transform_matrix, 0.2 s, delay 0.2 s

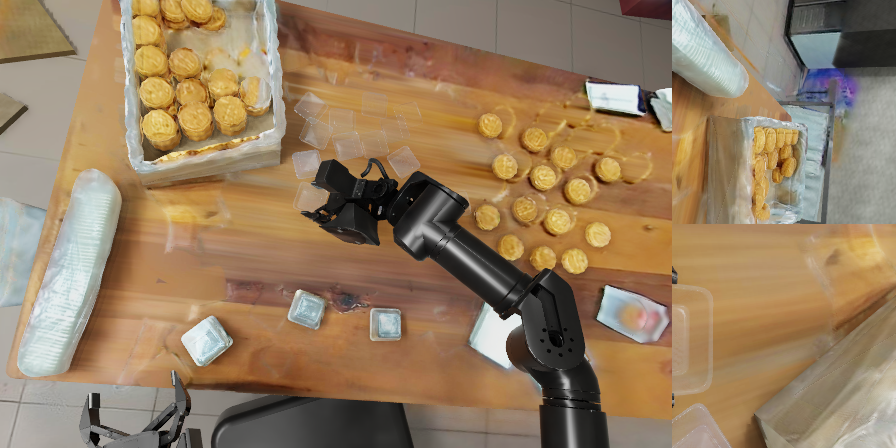R 661 -167 50, 41 48 -78, 77 -64 0, 63. L 463 227 232, 96 -15 -25, -15 -99 2, 105. Camera 481 37 948, 12 -25 -96, -37 -91 19
right matrix: 0.497 0.768 0.405 0.661 0.595 -0.641 0.485 -0.167 0.632 0.000 -0.775 0.050; gripper: 0.063
left matrix: 0.249 -0.147 0.957 0.463 -0.019 -0.989 -0.146 0.227 0.968 0.018 -0.250 0.232; gripper: 0.105

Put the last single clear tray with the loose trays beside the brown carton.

right matrix: 0.500 0.767 0.403 0.662 0.596 -0.642 0.482 -0.170 0.628 -0.001 -0.778 0.022; gripper: 0.061
